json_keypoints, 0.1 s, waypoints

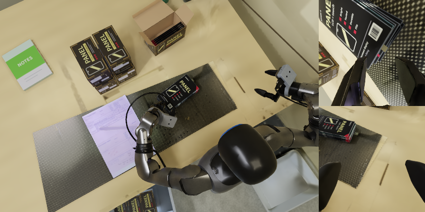R 160 -273 212, 74 34 -58, 39 -92 -4, 82. L 301 77 59, 29 -52 -80, -43 68 -60, 36. Camera 116 200 1013, 20 -12 -97, -52 -85 0
{"right": {"points": [70.6, -313.0, 281.4, 140.1, -225.6, 214.2, 179.4, -319.5, 209.9]}, "left": {"points": [266.4, 139.5, 155.4, 288.9, 96.0, 42.3, 313.1, 57.9, 75.8]}}

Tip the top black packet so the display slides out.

{"left": {"points": [266.9, 136.2, 159.3, 290.9, 92.0, 46.9, 314.1, 53.8, 80.8]}}
